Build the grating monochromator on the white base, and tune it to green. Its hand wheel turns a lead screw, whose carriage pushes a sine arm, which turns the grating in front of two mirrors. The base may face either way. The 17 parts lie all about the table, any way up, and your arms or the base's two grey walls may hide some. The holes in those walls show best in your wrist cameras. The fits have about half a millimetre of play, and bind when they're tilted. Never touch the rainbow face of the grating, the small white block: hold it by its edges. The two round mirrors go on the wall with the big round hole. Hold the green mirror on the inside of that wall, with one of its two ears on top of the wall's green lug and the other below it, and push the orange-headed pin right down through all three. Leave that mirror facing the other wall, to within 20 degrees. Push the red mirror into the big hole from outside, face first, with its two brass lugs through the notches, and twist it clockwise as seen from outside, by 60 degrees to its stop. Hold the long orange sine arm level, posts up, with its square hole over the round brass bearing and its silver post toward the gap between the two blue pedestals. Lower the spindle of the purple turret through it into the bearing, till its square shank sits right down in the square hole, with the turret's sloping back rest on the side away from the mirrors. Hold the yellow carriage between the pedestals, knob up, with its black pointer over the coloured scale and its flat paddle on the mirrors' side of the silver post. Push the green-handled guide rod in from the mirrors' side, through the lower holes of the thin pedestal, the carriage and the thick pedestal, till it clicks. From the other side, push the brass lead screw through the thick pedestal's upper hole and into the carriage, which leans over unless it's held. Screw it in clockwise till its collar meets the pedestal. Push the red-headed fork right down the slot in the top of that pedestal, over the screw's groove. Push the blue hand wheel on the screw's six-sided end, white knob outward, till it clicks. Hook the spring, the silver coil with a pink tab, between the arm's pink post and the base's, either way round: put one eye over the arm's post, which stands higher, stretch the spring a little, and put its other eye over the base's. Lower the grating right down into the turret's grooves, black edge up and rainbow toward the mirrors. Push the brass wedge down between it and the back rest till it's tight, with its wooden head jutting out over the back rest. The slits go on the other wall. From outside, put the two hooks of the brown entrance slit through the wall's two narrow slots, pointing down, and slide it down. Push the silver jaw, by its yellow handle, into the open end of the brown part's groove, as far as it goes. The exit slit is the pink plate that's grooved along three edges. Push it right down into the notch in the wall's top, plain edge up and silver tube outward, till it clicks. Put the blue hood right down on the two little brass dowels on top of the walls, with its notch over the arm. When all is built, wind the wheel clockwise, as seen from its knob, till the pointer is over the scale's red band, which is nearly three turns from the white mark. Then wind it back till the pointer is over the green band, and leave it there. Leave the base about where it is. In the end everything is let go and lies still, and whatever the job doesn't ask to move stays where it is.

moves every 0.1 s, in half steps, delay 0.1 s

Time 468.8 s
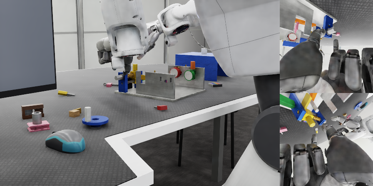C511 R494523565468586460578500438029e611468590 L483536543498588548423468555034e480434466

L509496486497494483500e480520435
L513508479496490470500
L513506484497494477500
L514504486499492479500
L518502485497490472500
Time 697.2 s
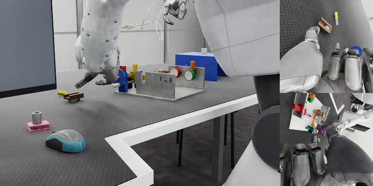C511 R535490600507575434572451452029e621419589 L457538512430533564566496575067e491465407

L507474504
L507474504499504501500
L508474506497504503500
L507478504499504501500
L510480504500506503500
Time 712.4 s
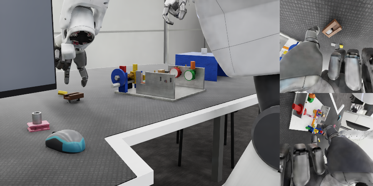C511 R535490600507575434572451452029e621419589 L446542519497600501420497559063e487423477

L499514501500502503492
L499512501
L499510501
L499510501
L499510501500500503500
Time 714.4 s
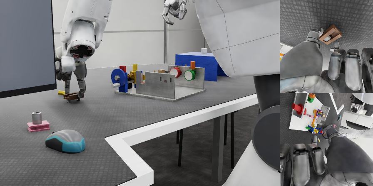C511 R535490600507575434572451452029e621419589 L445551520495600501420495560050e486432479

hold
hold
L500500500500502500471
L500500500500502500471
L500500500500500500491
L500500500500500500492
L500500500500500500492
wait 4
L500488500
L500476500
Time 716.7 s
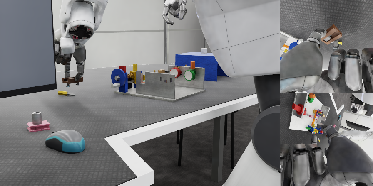C511 R535490600507575434572451452029e621419589 L446537520495600501421495560032e489420477

hold
hold
L504502496499498499490e501500501
L520510486497492489490e500498500
L540518475497482477490e500496497
L560522466496474467490e500494494
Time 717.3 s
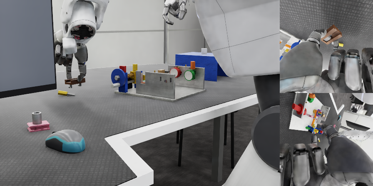C511 R535490600507575434572451452029e621419589 L449538518501600500418501557032e489419477

L578522462494468458490e499492493
L591518464497464452490e500490492
L599510469499462450490e500490492
L600502476500462449490e500490492
L596494486502462451490e500492492
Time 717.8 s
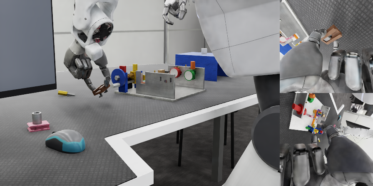C511 R535490600507575434572451452030e621419589 L472542509542591504412539528032e489417475

L585488492504466456490e500492494
L569484499506470463490e500494494
L549486502504476473490e500496494
L528490503501486484490e500498497
L510496501501496493490e500500500
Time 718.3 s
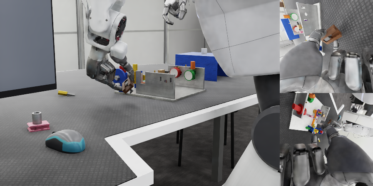C511 R535490600507575434572451452030e621419589 L490539508566572521425566508032e489415474

hold
hold
hold
hold
L520508503501492490490e492512494
L569518513506472460490e472540477
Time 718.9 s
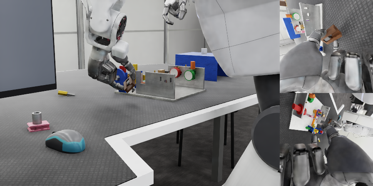C511 R535490600507575434572451452030e621419589 L492539508568570523428569507032e488417473

L614520527512448429490e453574453
L619508537514430412490e449594432
L588490540516424411490e458596421
L545482531514434429490e472580426
L516486516509456458490e486550449
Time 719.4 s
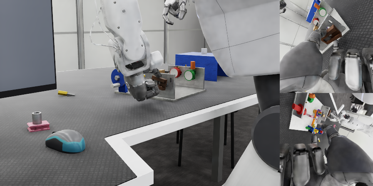C511 R535490600507575434572451452030e621419589 L515539517571514569488599493032e478435460

L503494506503482483490e496520479
hold
hold
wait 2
R497502497503498500500e497498500
R494510491508492500500e492496497
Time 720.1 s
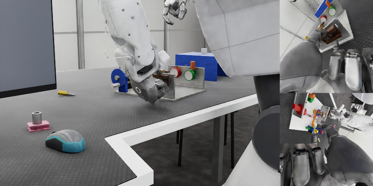C511 R535490600507575435573451452030e621419589 L516538519562503578502600495032e477440454

R489520486518484499500e483494497
R482530476525474500500e475492494
R477536469533466502500e466488491
R473538459537456503500e462486490
R468540453540448506500e455486489
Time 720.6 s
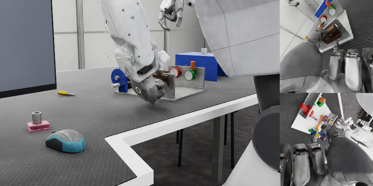C511 R531497593520588457583462460030e615417588 L516538519562503578502600495032e477440454

R466540443540440509500e451486484
R465538431537434511500e449484480
R466538418534426514500e448486479
R473536405530420516500e448488476
R481534392524418516500e448488473
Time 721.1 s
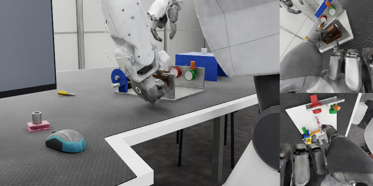C511 R525509573521598504597479507030e602413583 L516538519562503578502600495032e477440454

R490534385517416514500e449490472
R505532383513416513500e451492470
R520530384507420510500e456492470
R529526390501426507500e461494472
R539522400499432504500e465496473
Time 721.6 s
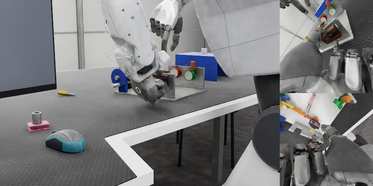C511 R529518544496597523567486572030e589411576 L516538519562503578502600495032e477440454

R543520415497440503500e470498476
R541516434497452500500e475498480
R534510452497464500500e482498484
R520506472499480499500e490500493
R507502490500494500500e497500497
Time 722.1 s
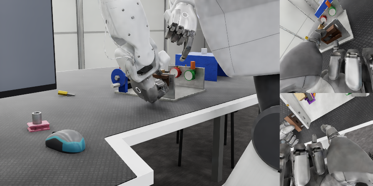C511 R540522527485597517529488595030e583410571 L516538519562503578502600495032e477440454

hold
hold
hold
hold
L503500503
L506500503500502500490
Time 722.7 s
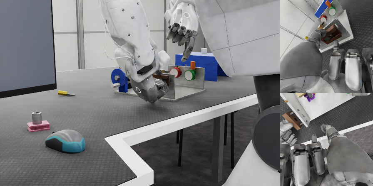C511 R540523527485597516528488595030e582410571 L516538519562503578502600495032e477440454

L506502503
hold
hold
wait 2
L501498501499502504490
L503498503497504506490
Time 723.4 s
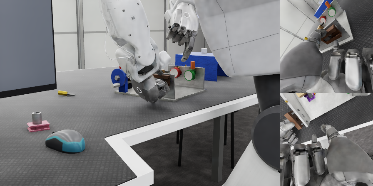C511 R540523527485597516528488595030e582410571 L517538519563504578501600495032e477440455

L503498503
L504500501
hold
L501500501
L500500503
L501500504
L501500504
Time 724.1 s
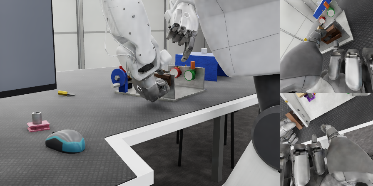C511 R540523527485597516528488595030e582410571 L518538520564505577499600494032e477439456

hold
L500498503
hold
L501498501
L503500500
L501500501
L501500504
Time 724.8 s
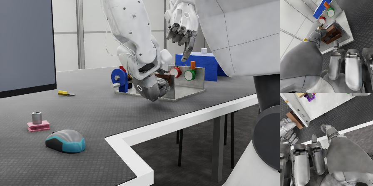C511 R540523527485597516528488595030e582410571 L518538521564505577499600494032e477439456

hold
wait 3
L501502501
L503502503
L504500504
L504500507
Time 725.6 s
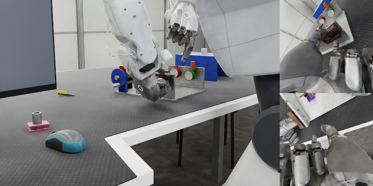C511 R540523527485597516528488595030e582410571 L519538521564506577499600493032e477440457

L504500507
L504500504
hold
hold
hold
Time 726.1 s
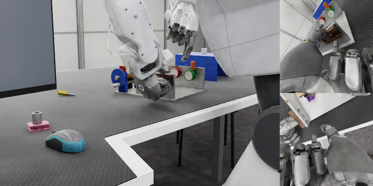C511 R540523527485597516528488595030e582410571 L519538522564506577499600493032e477440458

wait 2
L501498501501498499490
L501500501
L500502500
L500504500
L501504501
L501504501
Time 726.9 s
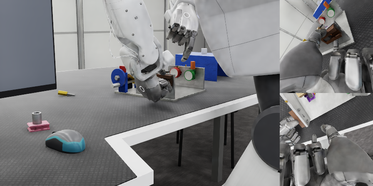C511 R540523527485597516528488595030e582410571 L519539522563505577500600494032e477441458

L500504500
L500504500
L500504500
L500504500
L500504500
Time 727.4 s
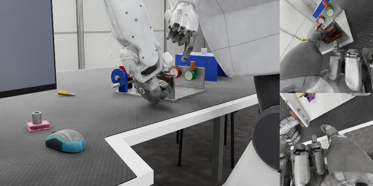C511 R540523527485597516528488595030e582410571 L519540522563505577500600494032e477442458

hold
hold
hold
hold
L500502500500500500521
L500502500500500500521
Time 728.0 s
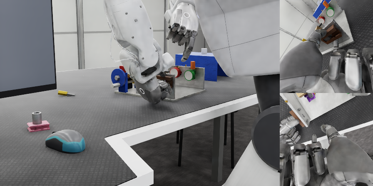C511 R540523527485597516528488595030e582410571 L519540522563504577500600494034e477442458

L500502500500500500513
hold
hold
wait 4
L493500490
L486498483
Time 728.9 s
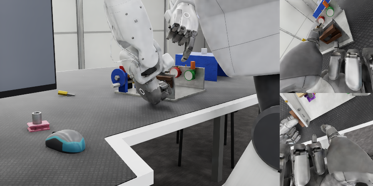C511 R540523527485597516528488595030e582410571 L519540522563504577500600494047e477442458

L486498486
L489500486
L487500484
L487500484
L492500489
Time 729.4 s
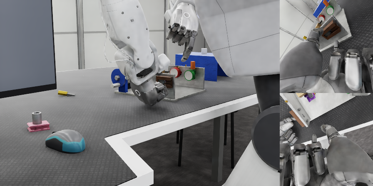C511 R540523527485597516528488595030e582410571 L516540518563504577500600494047e477441455

L490490490
L489480489
L490476487
L493484490
L497482497
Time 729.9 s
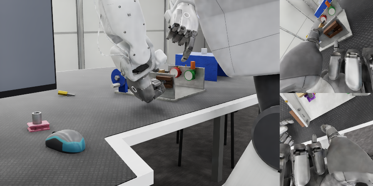C511 R540523527485597516528488595030e582410571 L513537515563504577500600494047e477437452

L500474500
L497478500
L497490500
hold
hold
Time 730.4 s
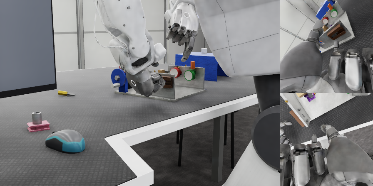C511 R540523527485597516528488595030e582410571 L513533515563504577500600495047e477434450

hold
Le500498500
L500500500499504504500e501498501
L501502501500510508500e501496504
L500502503503516511500e501498507
L499504501504520516500e501496510
L497504500504524518500e501494510
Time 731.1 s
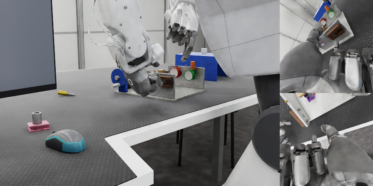C511 R540523527485597516528488595030e582410571 L513533515569508571493600496047e477433451

L496506501504528521500e503494511
L492508503506532525500e503492514
L487510501506536528500e503492514
L483512500504538533500e504490516
L477514500504540535500e506488517
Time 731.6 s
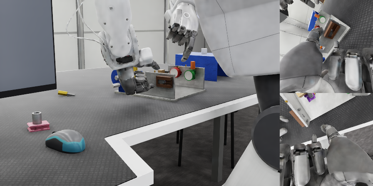C511 R540523527485597516528488595030e582410571 L511536514584524549470595506047e478431454

L470514501506542537500e504490518
L462514501506542540500e506488517
L455514503506544542500e507488518
L449512505507544544500e507488521
L441510508505544545500e508488520
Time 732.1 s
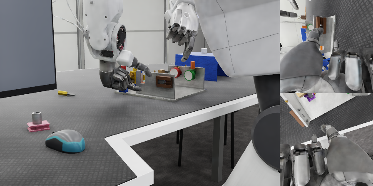C511 R540523527485597516528488595030e582410571 L502540514582554517443578528047e479428459

L433508512504546547500e508488520
L428502518505546548500e508488520
L424496522507544550500e508486520
L419490527507544550500e508486520
L418484531505544548500e511488520
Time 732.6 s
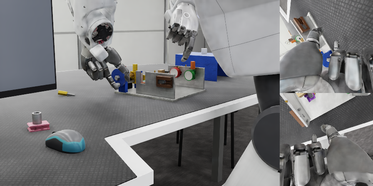C511 R540523527485597516528488595030e582410571 L482541518551585491433546558047e481424464

L419478535504542547500e510488518
L421472539504542547500e510488518
L422468541505540545500e510488518
L428462544506538542500e511488517
L432458545504536541500e510488516
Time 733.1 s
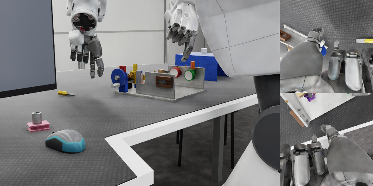C511 R540523527485597516528488595030e582410571 L461535527505599484448516584047e484421469

L436456546504536541500e510490516
L445456544503534537500e510490516
L452456542503530534500e510490513
L457456539503526531500e508492511
L463458537501524527500e507492510
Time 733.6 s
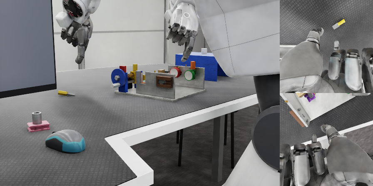C511 R540523527485597516528488595030e582410571 L445523538466594491474500597047e487418472

L470464532501520524500e507494510
L476470527500516520500e506494509
L482474521499514516500e506496506
L490480516500510511500e503496503
L496490510500506506500e501498501
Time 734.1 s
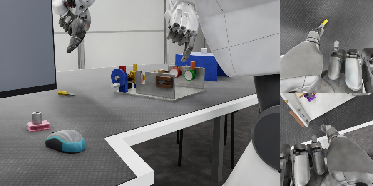C511 R540523527485597516528488595030e582410571 L437515545448586498490496599047e488417474

L499496504e501500501
hold
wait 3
L497520503e497514506
L491568506e491552520
L494620506e487592530
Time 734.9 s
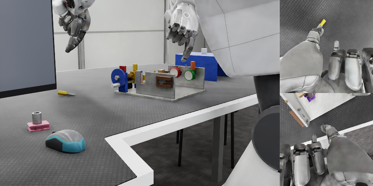C511 R540523527485597516528488595030e582410571 L436517547447585499492495600047e488420475

L503646500e491612531
L510638493e499606524
L511594492e501572513
L507538496e501530504
L501506501
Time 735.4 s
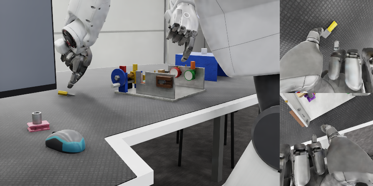C511 R540523527485597516528488595030e582410571 L437547546447585499492496600047e486442481

hold
hold
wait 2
L497506500501500501480
L493512499501500501480
L490514499501500499492
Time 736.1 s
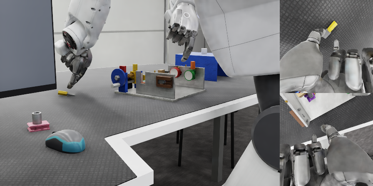C511 R540523527485597516528488595030e582410571 L436548546446584500492495600033e486443481

L493510499
L496508499
L494508500
L496510499
L496510499
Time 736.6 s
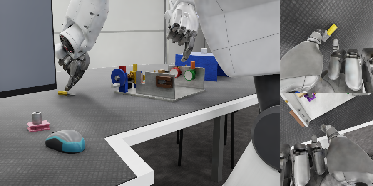C511 R540523527485597516528488595030e582410571 L434550546447585500492495600028e487447481

L496508499
L497506500
L497506500
L497508500
L497508500
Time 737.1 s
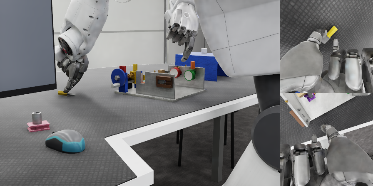C511 R540523527485597516528488595030e582410571 L433552546447585500492495600028e487450481

L497508500
L497504500
L497504500
L497506500
L497508500
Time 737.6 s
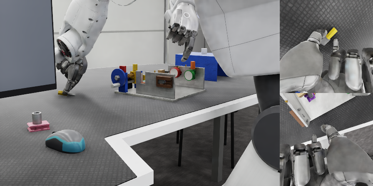C511 R540523527485597516528488595030e582410571 L432554546447585500492495600028e487452481

L497508500
L499504499
hold
hold
hold
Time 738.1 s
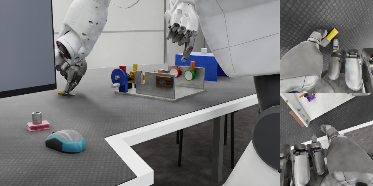C511 R540523527485597516528488595030e582410571 L432555546447585500492495600028e488454482

hold
L500500500500498500471
L500500500500498500471
L499500501500500500492
L499500501500500500492
L503502500500500500492
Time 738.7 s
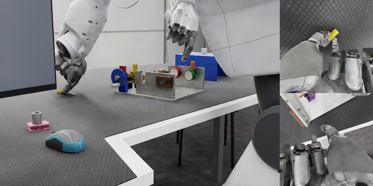C511 R540523527485597516528488595030e582410571 L432555546447585500492495599010e488454482

L503502500
L499502501
hold
hold
hold
